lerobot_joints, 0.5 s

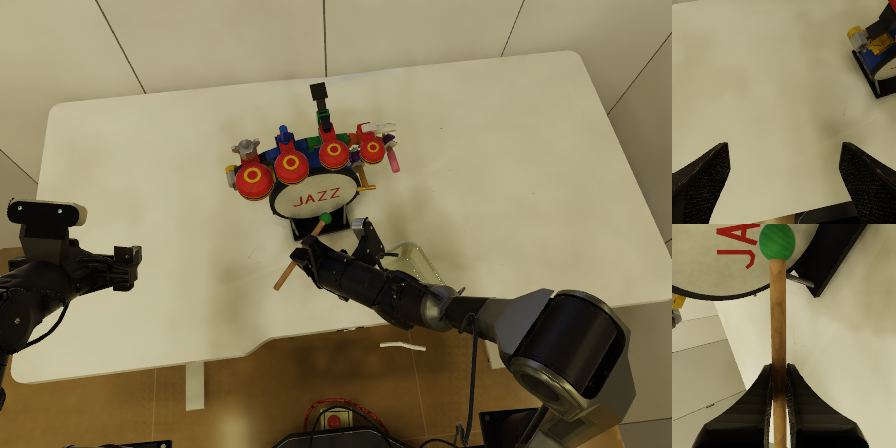R joints 46 104 -43 -7 -23 95, 303 25 92, 55 65 -53, -38 -38 -85, 9. L joints -8 54 -55 0 55 0, 260 277 263, 61 -8 -79, -14 -99 -1, 80. Camera -7 -15 868, 43 -3 -90, -7 -100 -1
{"right_j1.pos": 46.1, "right_j2.pos": 103.9, "right_j3.pos": -43.5, "right_j4.pos": -7.0, "right_j5.pos": -23.0, "right_j6.pos": 94.7, "right_grip.pos": 9, "left_j1.pos": -7.6, "left_j2.pos": 54.5, "left_j3.pos": -55.1, "left_j4.pos": -0.4, "left_j5.pos": 55.2, "left_j6.pos": 0.5, "left_grip.pos": 80}

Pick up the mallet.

{"right_j1.pos": 47.5, "right_j2.pos": 102.7, "right_j3.pos": -41.1, "right_j4.pos": -5.0, "right_j5.pos": -24.9, "right_j6.pos": 93.4, "right_grip.pos": 0, "left_j1.pos": -7.6, "left_j2.pos": 54.5, "left_j3.pos": -55.1, "left_j4.pos": -0.4, "left_j5.pos": 55.2, "left_j6.pos": 0.5, "left_grip.pos": 81}
